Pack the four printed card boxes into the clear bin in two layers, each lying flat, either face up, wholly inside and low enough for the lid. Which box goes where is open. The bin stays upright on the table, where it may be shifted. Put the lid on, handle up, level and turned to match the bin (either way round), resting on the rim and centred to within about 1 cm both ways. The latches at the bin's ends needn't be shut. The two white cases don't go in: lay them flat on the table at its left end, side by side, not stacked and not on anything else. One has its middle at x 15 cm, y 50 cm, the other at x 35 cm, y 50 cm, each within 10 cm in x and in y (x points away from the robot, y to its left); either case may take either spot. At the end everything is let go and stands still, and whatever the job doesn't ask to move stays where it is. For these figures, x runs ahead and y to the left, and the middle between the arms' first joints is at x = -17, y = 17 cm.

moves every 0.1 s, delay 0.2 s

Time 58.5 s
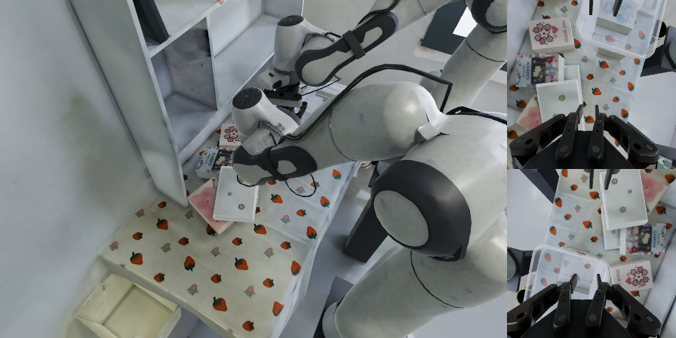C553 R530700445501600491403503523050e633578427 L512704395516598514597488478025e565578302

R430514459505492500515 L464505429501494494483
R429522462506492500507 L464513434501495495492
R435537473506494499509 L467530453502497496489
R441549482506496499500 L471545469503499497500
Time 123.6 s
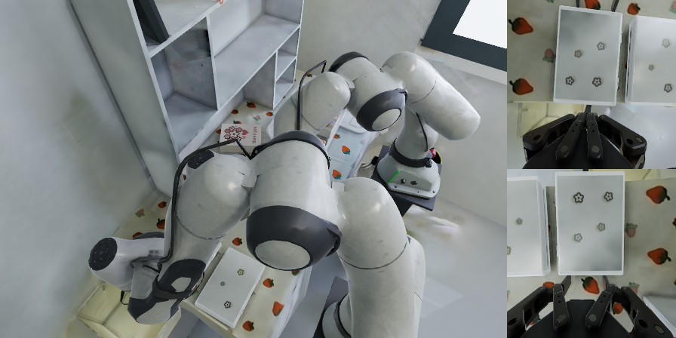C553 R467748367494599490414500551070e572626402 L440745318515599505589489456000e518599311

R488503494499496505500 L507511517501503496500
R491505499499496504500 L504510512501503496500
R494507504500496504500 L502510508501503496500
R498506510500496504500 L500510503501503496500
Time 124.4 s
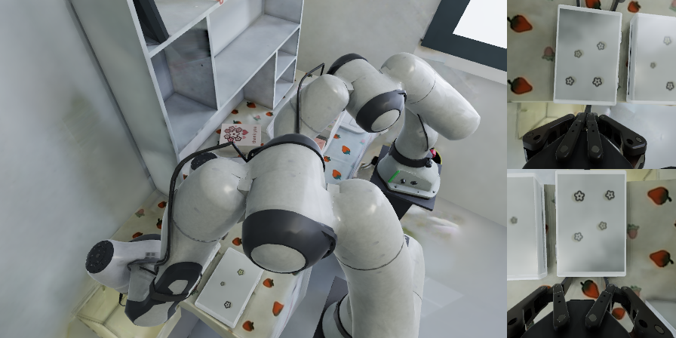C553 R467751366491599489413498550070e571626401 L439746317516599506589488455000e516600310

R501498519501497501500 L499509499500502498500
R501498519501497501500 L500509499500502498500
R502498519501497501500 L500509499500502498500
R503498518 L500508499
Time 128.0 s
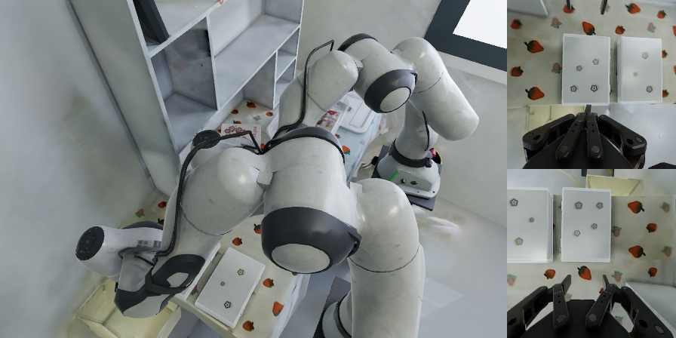C553 R467734374488599488412495548070e577614408 L442731323519598507587487452000e525593308

R567437555501506497495 L550440542497498501514
R569448561501511497495 L552450548497498502505
R571465567500517497489 L555468555497499503511
R571478571500523497494 L557481560497499503500
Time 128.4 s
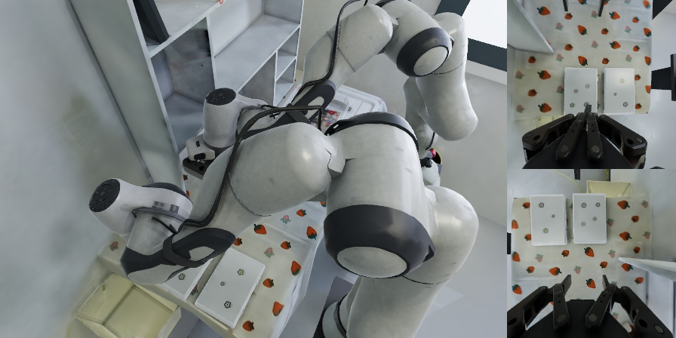C553 R479711387489599489414496552067e592596415 L455709336519598508587487452007e543583303

R571488572500527497487 L557492563497499503514
R569493572500529498493 L555499564497499504507
R566495570500530500487 L551502565498498506514
R564495569499530501493 L549502566499498506507
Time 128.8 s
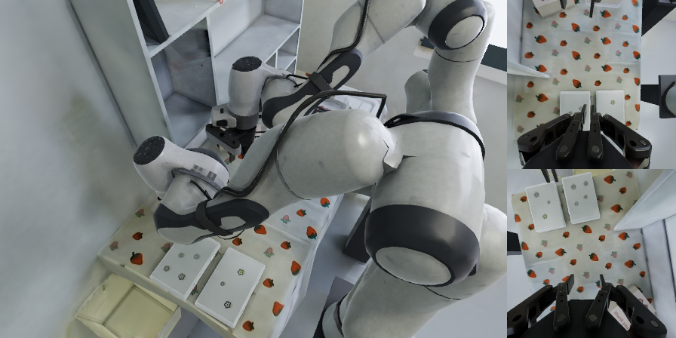C553 R495704408490599492428499569055e608585422 L474702355519598507586487451016e555579299

R563495568499530501487 L549501567499498506515
R562494568499530501493 L549500568500497506507
R562493567499530501487 L549499570500497506514
R560492566499531501493 L549499572501497505507
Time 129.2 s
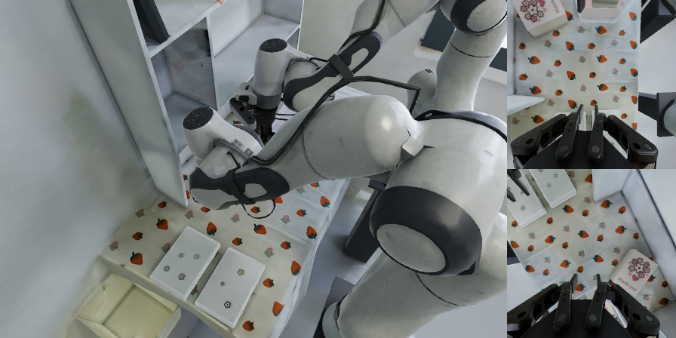C553 R512704430490599495452499587041e622580428 L492703375515599505586489450031e560579300

R560492565499531501487 L549499573501497505515
R559493564499531501493 L548501575501497505508
R559493563498530501487 L547502578501498504515
R559493563498530501494 L545504582501498504507
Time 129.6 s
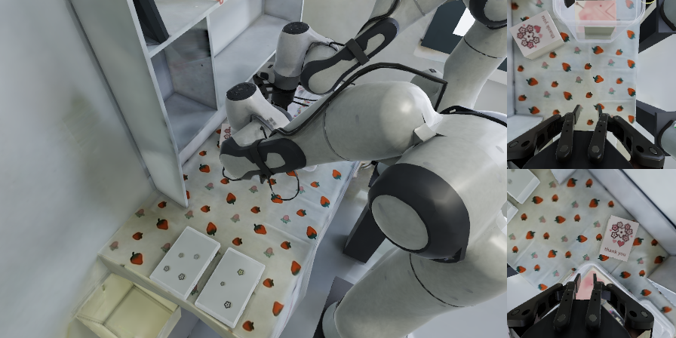C553 R528703452490600499481499598027e635578431 L510703394511599505586493450045e563579303

R559493563498530501487 L544505584500498504514
R559493562498531500493 L544507587500498504507
R558493560498530500486 L545508588500498503515
R557493559499530500493 L545508589500498503507
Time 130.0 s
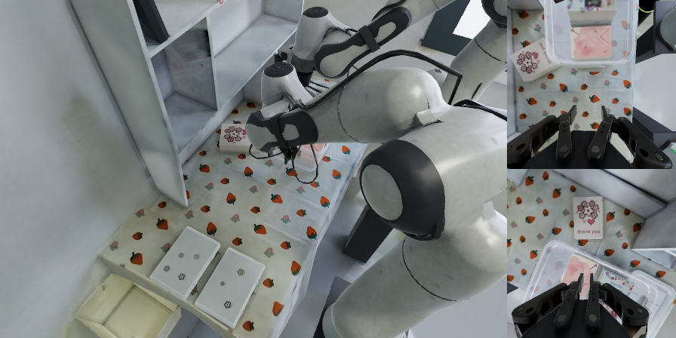C553 R543702473490600502511499599014e645578432 L528702412507600506586496450060e564580309

R549494549499526500491 L538508579500498503511
R541495539499522500500 L531508569500498502500
R526496520498514501500 L516508548
R515496506498508501500 L504506531499497500500
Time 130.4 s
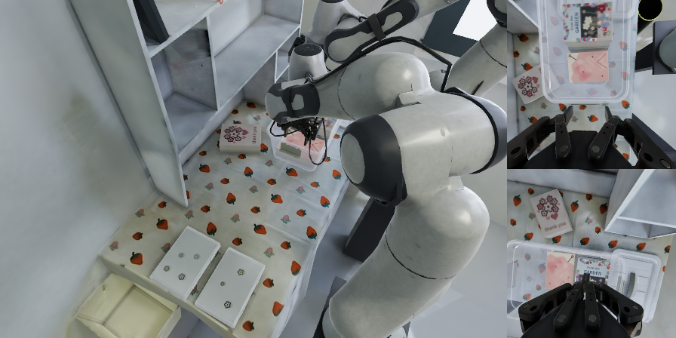C553 R559701493492600505539499592002e651578431 L543702432504600506586500449073e561583321

R507496497499503501500 L496504519499497501500
R504496494 L494502514499497501500
R504496493 L494501512499497501500
R504496493 L494502512499497501500
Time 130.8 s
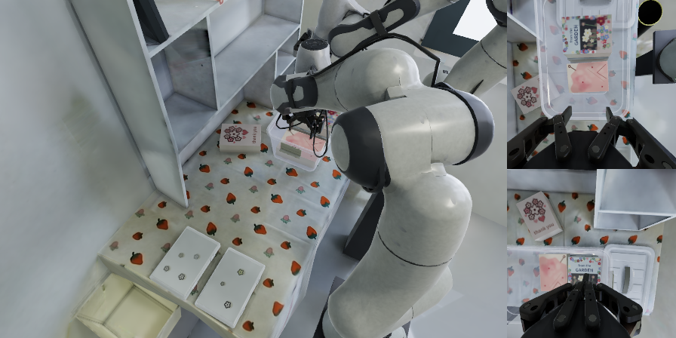C553 R563701498493600505546499589001e652578431 L547704439504600507586500449075e560586327

R504496493 L495502511
R503497494 L497503510
R502498496 L499503506
R501500498 L500502503
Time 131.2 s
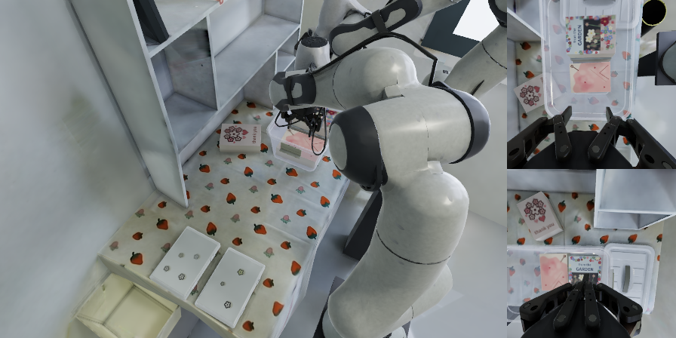C553 R564700497492600505547499588001e653578430 L546703441503600506587500451075e559587328

hold
R499501500 L501498498
R498501501 L501497498
R498501501 L501497498
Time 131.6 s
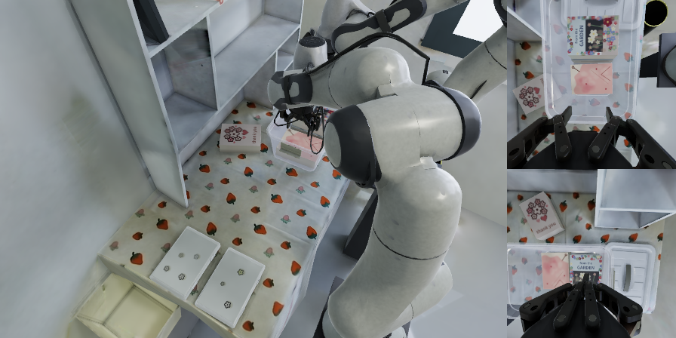C553 R564699496491600504547500588001e655579429 L545705443503600506587500451075e558588330

R499501502 L501498497
R499501502 L501498497
R499501502 L501498497
R499501502 L501498497
R499501502 L501498497
R499501502 L500498497
R499501502 L500499497
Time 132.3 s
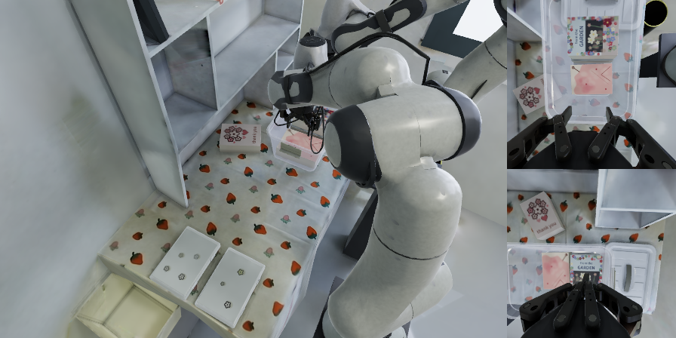C553 R564699495491600504547500588001e655579430 L546704443503600506587500451075e558588330

R499501502 L500500497
R499501502 L500501497
R499501502 L500502498
R499501502 L500502498
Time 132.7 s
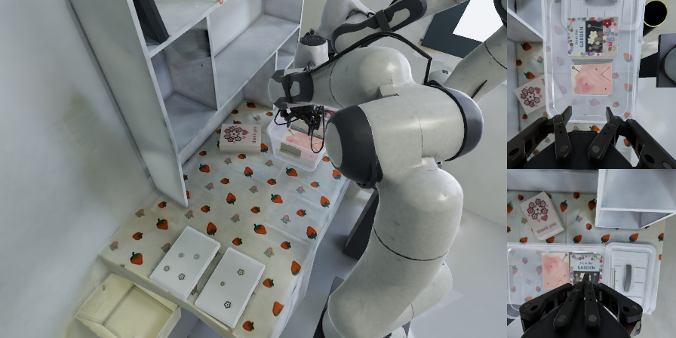C553 R564699495491600504547500588001e655579430 L546704443503600506587500451075e559587329

R499501502
R499501502
R499501502
R499501502 L499499502
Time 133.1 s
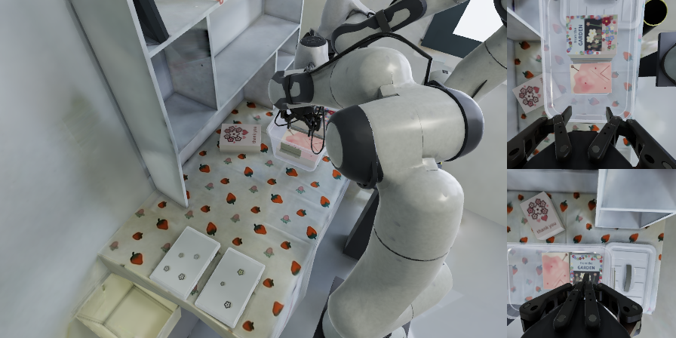C553 R564699495491600504547500588001e655579430 L546704442503600505587500451075e559587329

R499501502 L499500502
hold
hold
hold
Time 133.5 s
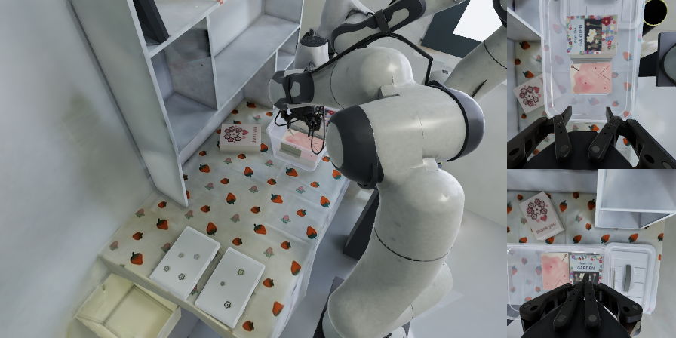C553 R564700496492600504547500588001e654579430 L546704442503600505587500451075e559587329

hold
hold
hold
hold
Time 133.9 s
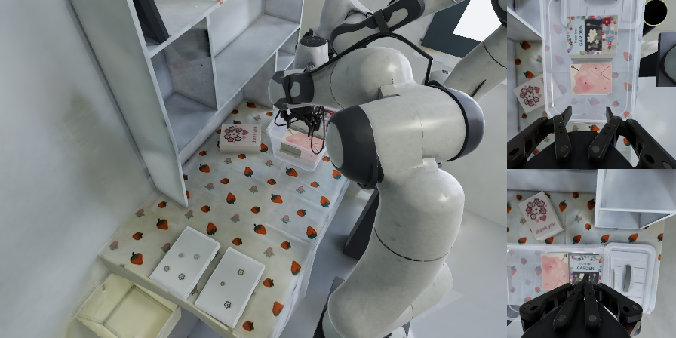C553 R564700496492600504547500588001e654579430 L546704442503600506587500451075e559587329

hold
L500513501
L500524501
L499537500
L497547500
L490540490
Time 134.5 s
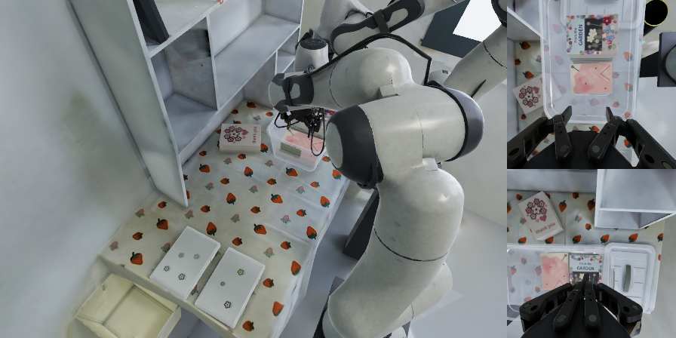C553 R564700496492600504547500588001e654579430 L546706442503600506587501451075e558588330

L485529480
L475515464
L469504452
L464498439
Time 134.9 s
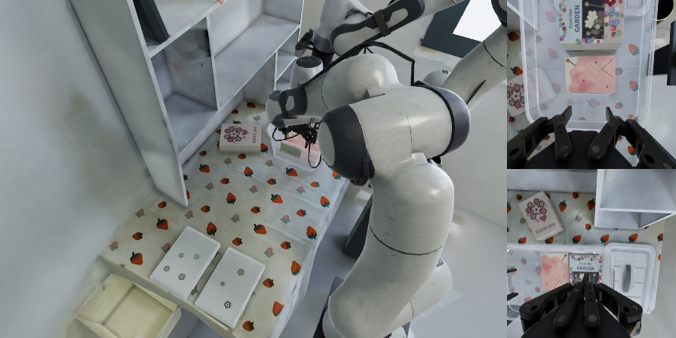C553 R564700496492600504547500588001e654579430 L544717438504600506588500452075e557589332

L461496427
L460496420
L461496418
L463496419
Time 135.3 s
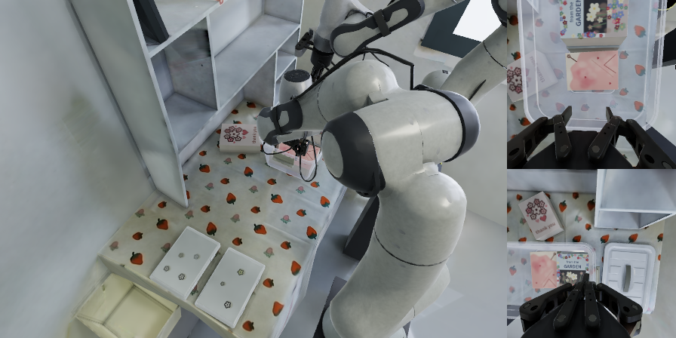C553 R564700496492600504547500588001e654579430 L533719425502600507587501451075e556586325

L465497421
L466497423
L467497424500500499500
L466497425
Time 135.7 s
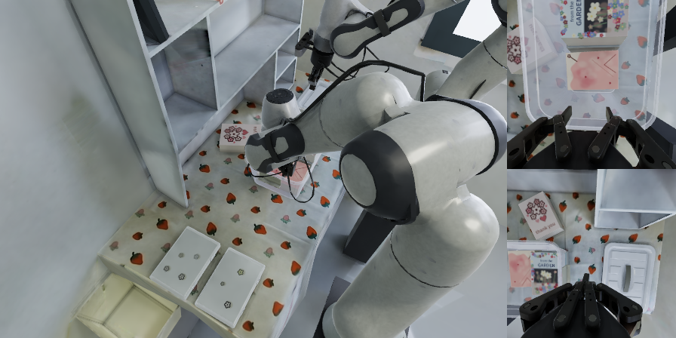C553 R564700496492600504547500588001e654579430 L520718404502600506588501452075e559581313

L466497426
R498502498498506499500 L466497427
R496505496496511499500 L466497428501499498500
R492509494494521498514 L467497430
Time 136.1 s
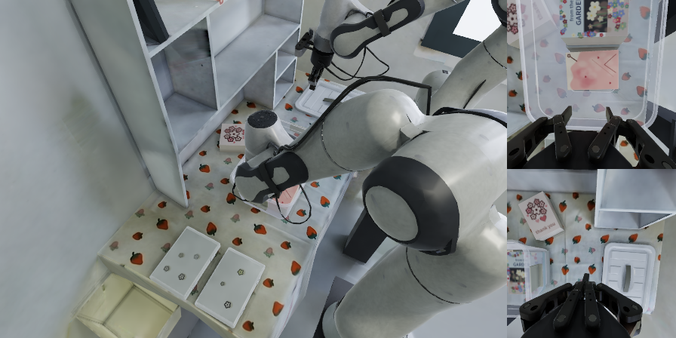C553 R564700496492600504547500588001e654579430 L509718383502600505588501452075e563579304

R488513492491527497507 L467497431
R486517492489531496511 L472497441
R484519493488533495500 L476496449
R484520494487534494510 L486496467
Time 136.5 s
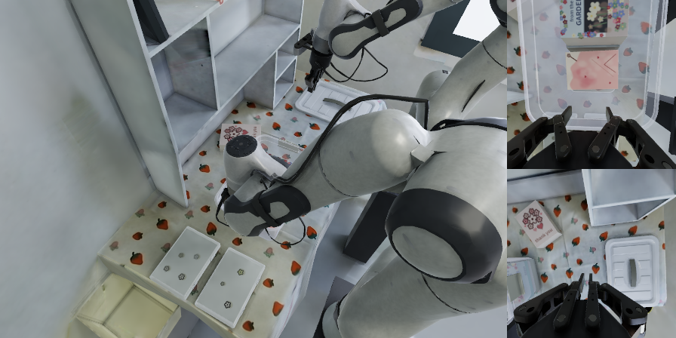C553 R562701494492600502563504577011e652578431 L498719364502600505588501453075e564578297

R483520494487534494505 L493496481
R483519494487534494509 L503487500
R483519494488534494505 L510478513
R483518493488534494509 L514469536499502500500
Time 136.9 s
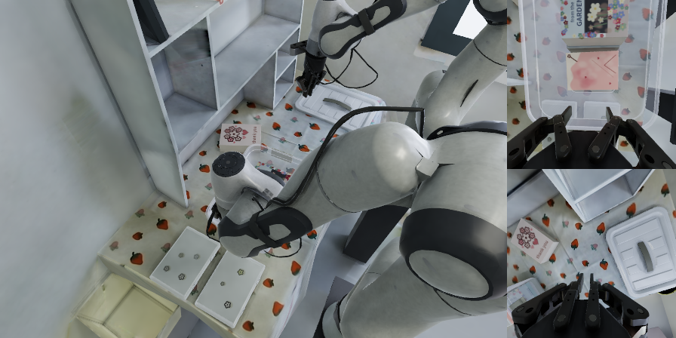C553 R558705492494600494585509551018e644578433 L493719355503600506589501454075e566578294

R483518492487534495505 L516462559499501502500
R483517492487534495509 L513463583499500503492
R483517492487534495505 L510467596498500504492
R483518492487534495509 L507474602497499504488
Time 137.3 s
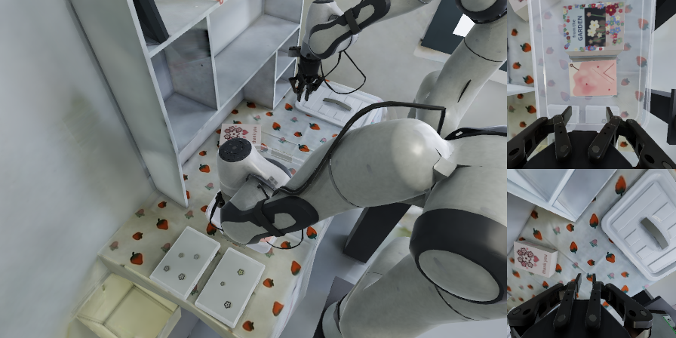C553 R554710491493599486598509519028e636578436 L496712363501600506588502453074e568578294

R482518491487534495505 L504482604496498503495
R482518491487534495510 L510493606496494501492
R482518492488534495505 L517502607497490499500
R482518492488534496510 L530512603499484498495
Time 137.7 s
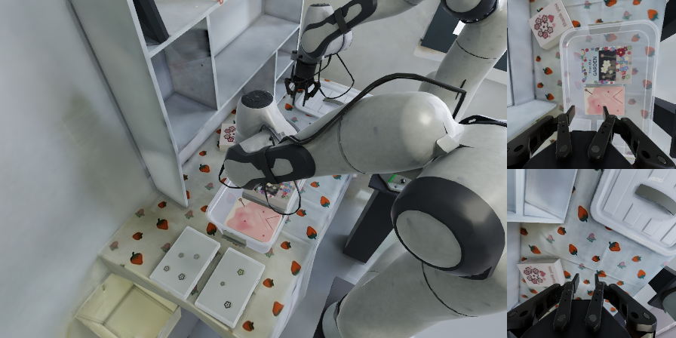C553 R550714488490597478598506484037e630579438 L500701390493600506588509453062e567578300

R481518493488534496500 L541518600500480497500
R481519494489534496510 L549521595501477497500
R481519495489534496500 L553521593501475497500
R479520495490534497509 L550526589501475497500
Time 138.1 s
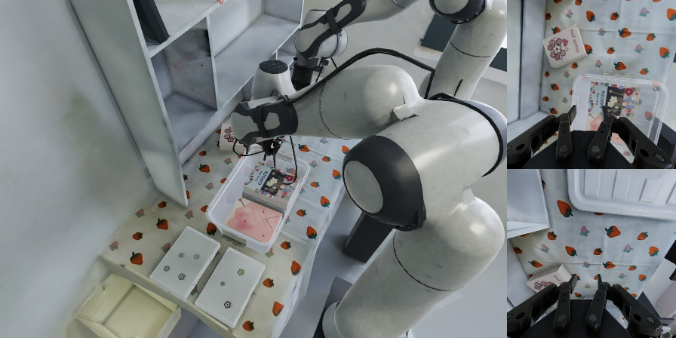C553 R546718486485595471587499452048e625580440 L510702417491599507594511467057e559582314

R478521495490534497505 L546532585502476497500
R469529494490530501508 L528548567502482497500
R461536493491526504500 L511562551502488497500
R455542494494518507500 L494572534503493498500
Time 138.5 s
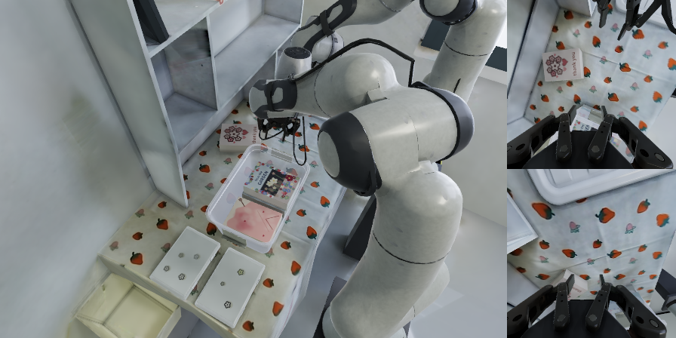C553 R541722484477592468567491426057e620582442 L525708440491599508599510490057e554588329

R453545496497510509500 L485575524503496499500
R456543498499504509500 L484569518503497499500
R459540500500501509500 L488561516503498499500
R471529504500501507500 L494540516
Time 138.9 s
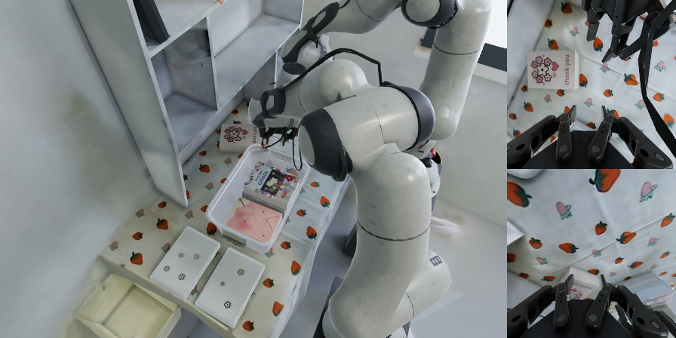C553 R530731480464587468552490415061e610586444 L525727447492599511600508496057e550597341

R481518506500501504500 L499523515
R490509507500501503500 L501510514
R494503507 L501503513
R495501505500501503500 L502503512
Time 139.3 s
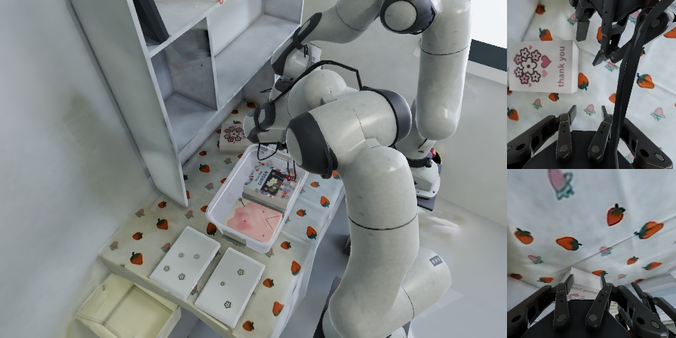C553 R522739479460586468553493415061e601591447 L522739448494599512600507497057e546603346

R496502503 L502504510
R497503502 L502506508
R498503501 L501507505
R499504501 L500506503
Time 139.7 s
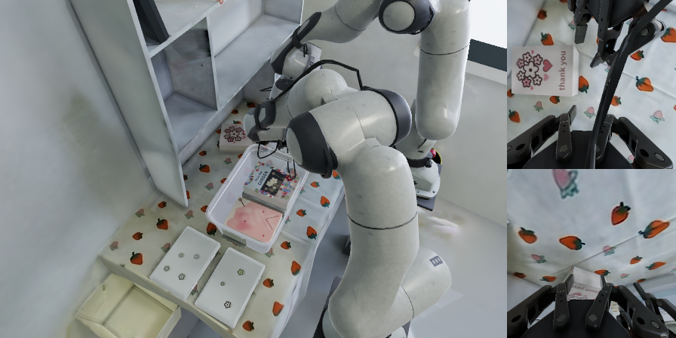C553 R521738481458585468552494415061e601592447 L522738450493599514600507497057e546603347

R499503500 L499504501
R499502500
L499498498
L500497498
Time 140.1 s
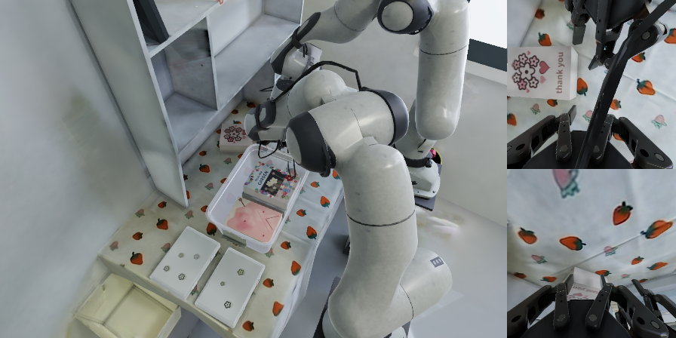C553 R521739481458585468552494415061e600592448 L523740451493599513600507498057e546605349

L500497497
L501497497
L501498498
L501497498
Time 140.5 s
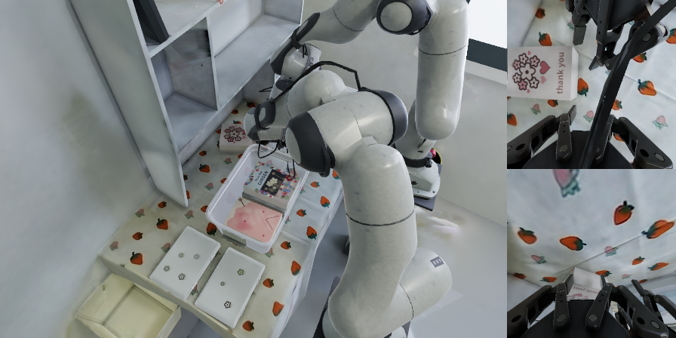C553 R521739481458585468552494415061e600592448 L522740451493599513600507498057e546605349

L501497498
L501497498
R494504501501499501500 L494501498
R488508503502498502500 L487506499
R481513505503497503500 L480511499
R477518506503497504500 L475515501501500500500
R479519504503498503500 L477516506
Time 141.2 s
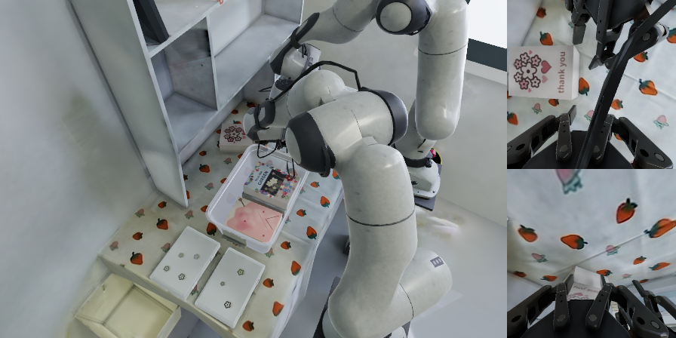C553 R519739481456584468553496415061e599593448 L521740451492599513600508499057e546605349

R483518500503498502500 L481517513
R489513495 L488514519502503499500
R493508491 L493512523502503499500
R496503488 L496506524502503499500
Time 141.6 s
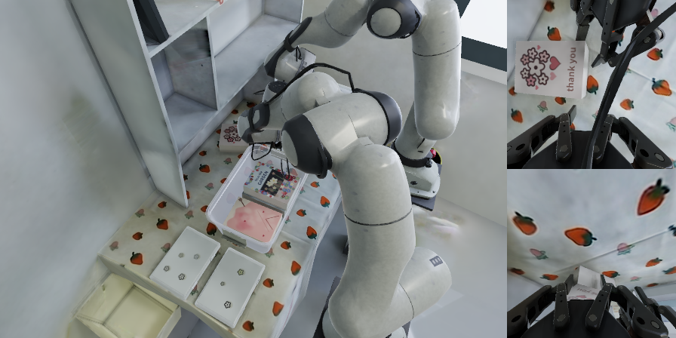C553 R514744481454583469555499417061e595596450 L515741450492599512600508501057e544607349

R498501485 L498502524
R499501485 L500501522501503499500
R500501485 L501501521502503499500
R511500484499499498500 L511502520503504499500
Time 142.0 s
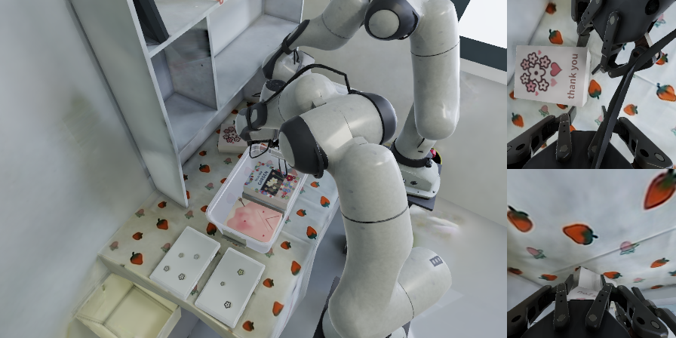C553 R512745481454584471554501416061e594597450 L514742453491599511600508501057e543609351

R521500483499500496500 L521502518504505498500
R535499481499501493500 L533502516504507498500
R548497479498503491500 L542502514504508497500
R558495476497503489500 L549501511504508497500
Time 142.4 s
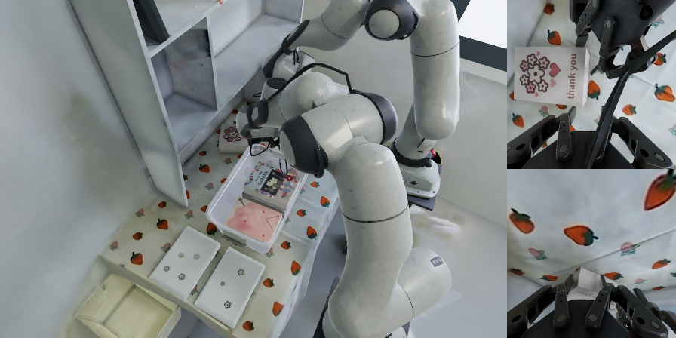C553 R513745481454584472553502415061e594597449 L515742454492599510600508500057e544609351

R563493474496503488500 L551500508504508497500
R566491472496503486500 L551498506504509496500
R566490471496504485500 L550497504505509496500
R565489470495505483500 L548496503505509496500
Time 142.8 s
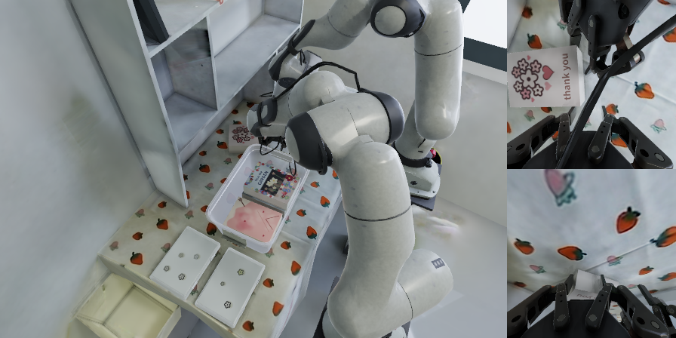C553 R524746482458587475548497412061e597594448 L527743454494599509600507494057e547609352

R563489470495505482500 L547496503505510495500
R562488470495506482500 L546496503505511495500
R560487471495507482500 L545495503505512495500
R556487472495506483500 L541495504505511495500
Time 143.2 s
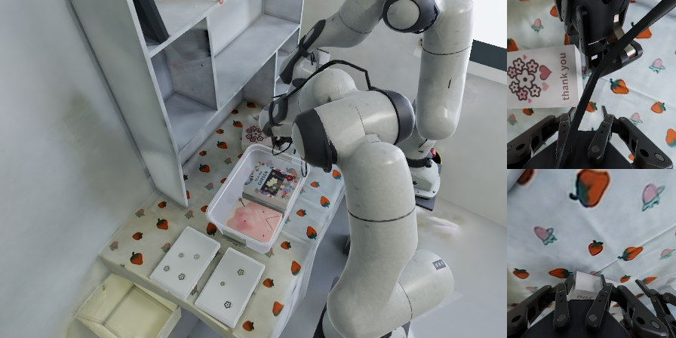C553 R539745480470592474540488409061e603590446 L540743452497600509599504487057e550607351

R551487473495506485500 L538495504505511495500
R536488474495503490500 L527495506505508495500e498497496
R524488475496501494500 L518495507505505496500
R516489482496499497500 L508498501505504496500
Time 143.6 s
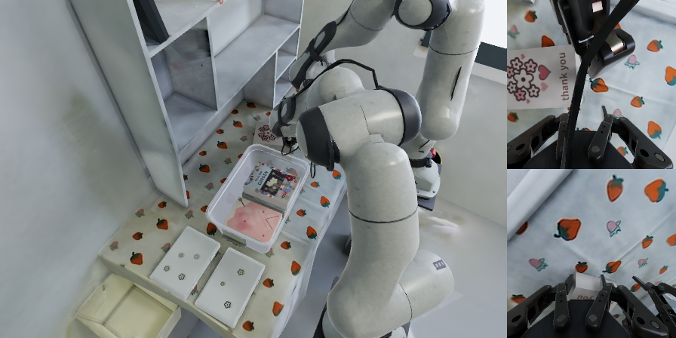C553 R552745479482595474530480407061e608587444 L551743451500600508598502478057e552605351

R513489489496499498500 L502502495505503497500
R511485495496498498500 L497498490505503497500
R510481502497498498500 L495493486505503497500
R500471510500495500500 L487482488504503497500
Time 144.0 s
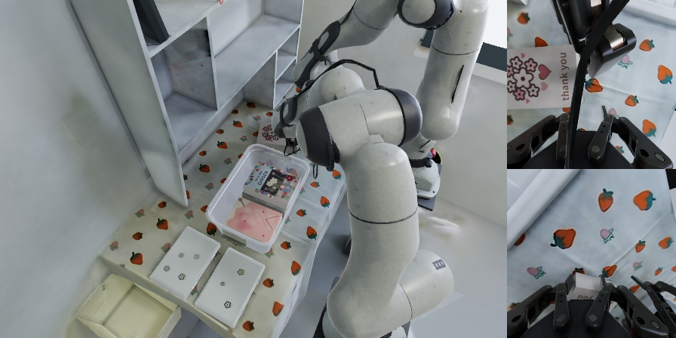C553 R556744478484595473528478407061e610586444 L553743450501600509597501477057e551605350

R491462515502493501500 L481472493504503497500
R482465518505485504481 L475475499505503497507
R478471519507479506481 L472482502505503497507
R477480520509474507468 L472493502505503496514
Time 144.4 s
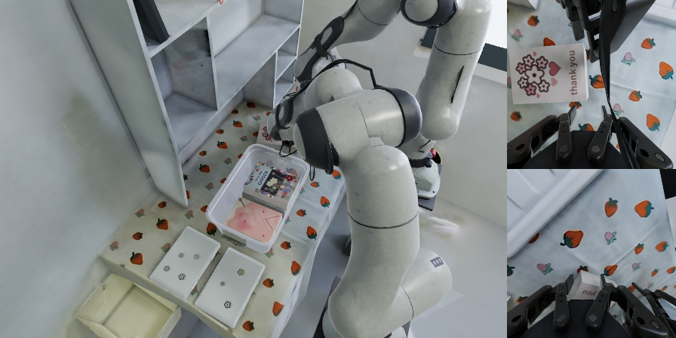C553 R555740482486595473534479408059e612585444 L548739449502599512597501475057e549603347

R478487521510471506484 L473499504505503496508
R477492521511470505471 L473502508505503495514
R476496523512469504485 L473502512506503495507
R477501523511471503476 L475503516507503495513
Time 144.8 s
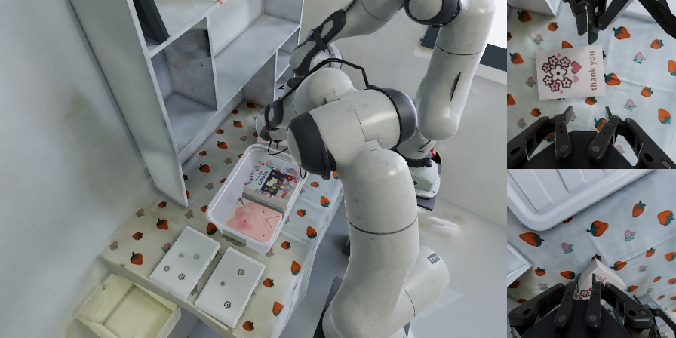C553 R547733488483596478556490417026e614584443 L537736450502599515597502474072e546601344

R479504524511474502490 L477505519507503495506
R487506519508482500490 L487507517506502495506
R494506513506489499500 L496508515505502495500
R500505509504494498500 L502507514504501495500
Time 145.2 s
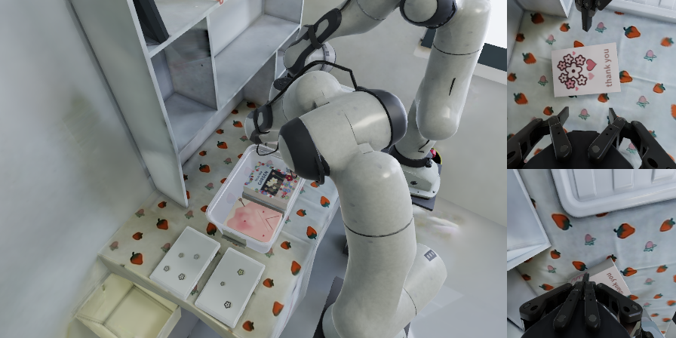C553 R539731493482597482576502435001e611586444 L528735450502598517596503472085e542602343

R502503506503496498500 L505506513504501495500
R503502505503497498500 L505505512504501496500
R503501505502497498500 L504504511504501496500
R502501504502498498500 L502505509503502497500
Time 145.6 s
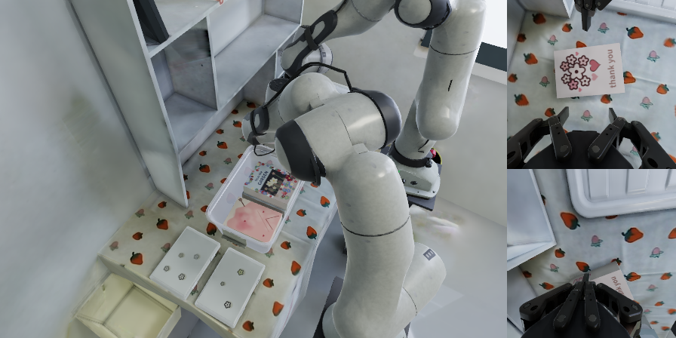C553 R538733495483597484579503439001e609587445 L527735451503598518596502472085e541603344

R501501503 L500504506502501498500
L499503504
hold
hold
